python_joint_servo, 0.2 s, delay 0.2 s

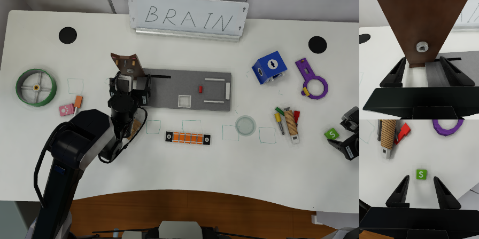R joints -31 117 -52 10 27 -65, 319 -444 52, 34 25 -91, 61 -80 0, 64. L joints -25 143 -45 -80 20 -7, 477 161 37, 92 -8 -40, -8 -100 1, 88. Camera 195 14 951, 17 1 -99, 3 -100 0
right.servo_j([-0.545, 2.034, -0.916, 0.180, 0.470, -1.141])
right.gripper.move(0.064)
left.servo_j([-0.439, 2.495, -0.786, -1.395, 0.350, -0.118])
left.gripper.move(0.088)

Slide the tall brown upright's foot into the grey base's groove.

left.servo_j([-0.520, 2.524, -0.883, -1.317, 0.430, -0.151])
